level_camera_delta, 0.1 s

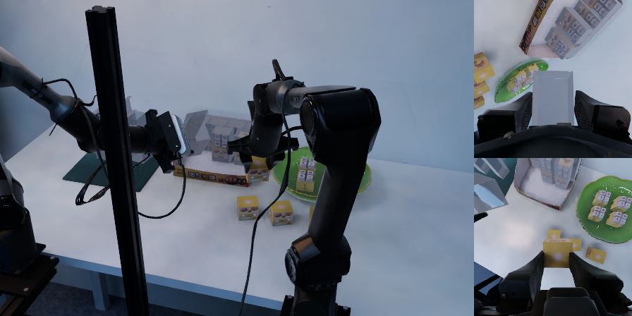R 44 638 1023, -11 91 40, 98 4 17, 39. L -118 621 1092, 65 42 64, -32 -61 72, 47. Camera 803, 0 52 86, 100 0 0

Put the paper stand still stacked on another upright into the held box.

R470474490512487504490 L502489503502499496490
